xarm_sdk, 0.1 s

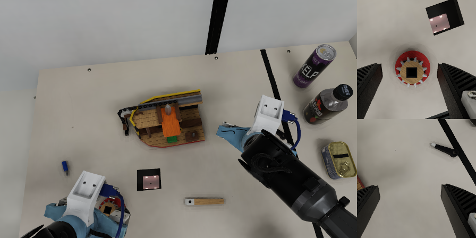R 294 -237 127, 40 -24 -89, -47 -88 3, 81. L 174 131 96, 31 -11 -94, -37 -93 -1, 71. Camera 121 -39 710, 38 -4 -92, -11 -99 0
right.set_servo_cartesian([294.1, -237.4, 126.8, 178.2, -27.6, -27.2])
right.set_gripper_position(722)
left.set_servo_cartesian([174.0, 130.6, 95.5, -179.4, -19.4, -21.9])
left.set_gripper_position(631)

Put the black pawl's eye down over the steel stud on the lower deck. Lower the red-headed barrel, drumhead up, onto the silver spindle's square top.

right.set_servo_cartesian([300.8, -264.8, 115.0, 177.9, -29.8, -31.4])
right.set_gripper_position(767)
left.set_servo_cartesian([169.4, 131.9, 95.1, -180.2, -16.3, -21.0])
left.set_gripper_position(640)
